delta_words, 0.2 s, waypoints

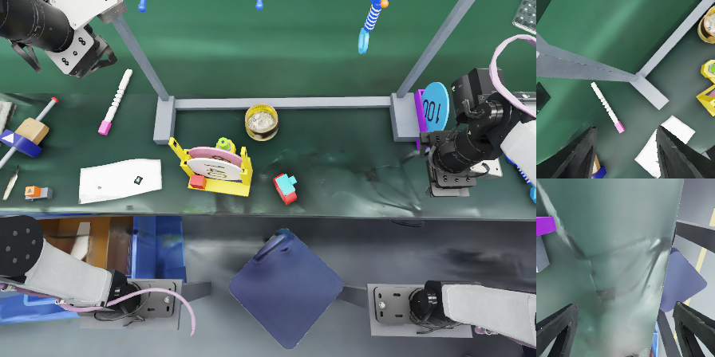R 317 594 197, 1 100 1, 1 1 -100, 75. L -285 408 357, 12 89 45, 66 27 -70, 47. Camera 715, -1 95 30, 100 2 0

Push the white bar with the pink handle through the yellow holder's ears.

R tipaway 0 open 1 L left 50 down 6 away 41 tipaway 1 ccw 15 tipright 3 open 1
